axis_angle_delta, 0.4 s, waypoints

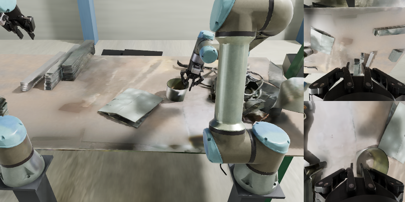R 561 -239 68, 3 22 -98, 13 97 22, 26. L 375 489 419, 46 -2 -89, 1 100 -1, 45. Camera -555 -77 729, 83 3 -56, 4 -100 0

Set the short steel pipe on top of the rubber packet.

right position: -0.1 0.0 0.2; rotation: 0.20 -0.98 0.00 0.1; gripper: 0.0
left position: 0.0 0.0 0.0; rotation: -0.03 -0.75 0.67 0.1; gripper: 4.5
